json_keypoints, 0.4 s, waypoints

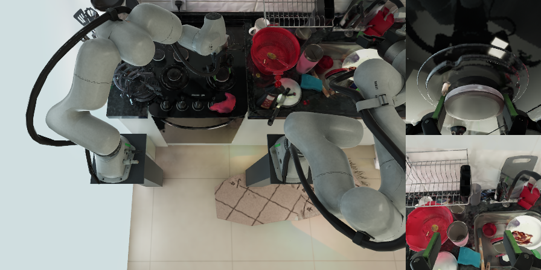R 352 -612 439, 84 0 -55, 0 -100 -1, 90. L 411 -102 18, -30 -17 -94, 48 -88 1, 80. Camera -249 9 1227, 27 -1 -96, 0 -100 1
{"right": {"points": [251.5, -612.6, 504.6, 351.9, -556.9, 439.2, 351.7, -667.3, 438.1]}, "left": {"points": [446.1, -81.0, 131.0, 434.4, -145.4, 18.8, 387.0, -57.8, 17.7]}}

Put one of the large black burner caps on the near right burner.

{"left": {"points": [445.1, -80.4, 130.3, 436.0, -149.7, 18.1, 383.4, -52.2, 16.9]}}
